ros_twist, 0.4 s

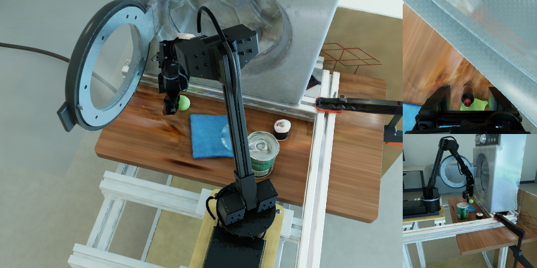R 243 225 45, -5 12 -99, 86 51 1, 50. Camera -293 1 861, 50 13 -86, 27 -96 1

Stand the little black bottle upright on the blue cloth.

twist: {linear: {x: 0.002, y: 0.003, z: -0.001}, angular: {x: 0.01, y: 0.00, z: -0.04}}
gripper: {position: 0.009}
